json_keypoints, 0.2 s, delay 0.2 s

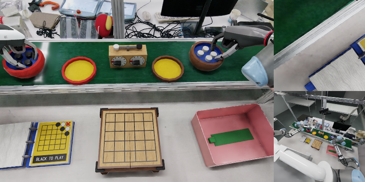R 715 -431 71, -3 68 -73, 100 -3 -7, 41, tips -35 102 203, -33 159 204, -24 122 123, -45 121 109, -64 116 91. L 689 352 69, -28 -48 -83, 91 -41 -7, 44, tips 39 101 198, 35 159 200, 26 121 120, 47 120 105, 66 113 87. Camera 194 -24 623, 52 -8 -85, -7 -100 5
{"right": {"points": [717.9, -512.5, 158.9, 684.0, -429.8, 73.2, 745.0, -431.7, 69.1], "thumb": [-34.7, 102.3, 203.1], "index": [-32.7, 158.6, 204.2], "middle": [-24.3, 121.8, 123.2], "ring": [-45.5, 121.2, 108.8], "little": [-64.0, 115.6, 91.0]}, "left": {"points": [721.9, 409.4, 169.5, 717.5, 339.4, 67.1, 659.5, 365.4, 71.6], "thumb": [39.4, 101.2, 198.5], "index": [35.3, 159.0, 200.2], "middle": [26.2, 121.1, 119.6], "ring": [47.3, 119.7, 105.0], "little": [65.7, 113.2, 87.3]}}

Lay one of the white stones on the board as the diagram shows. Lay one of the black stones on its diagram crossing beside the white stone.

{"right": {"points": [717.9, -510.7, 153.9, 704.5, -428.6, 66.8, 724.4, -429.2, 65.5], "thumb": [-35.5, 107.5, 200.6], "index": [-33.9, 150.8, 201.1], "middle": [-24.2, 121.8, 123.1]}, "left": {"points": [721.2, 409.6, 164.0, 696.9, 348.5, 63.1, 678.7, 356.7, 64.6], "thumb": [40.2, 109.0, 194.9], "index": [36.5, 149.0, 196.4], "ring": [47.3, 119.6, 105.0], "little": [65.7, 113.3, 87.2]}}
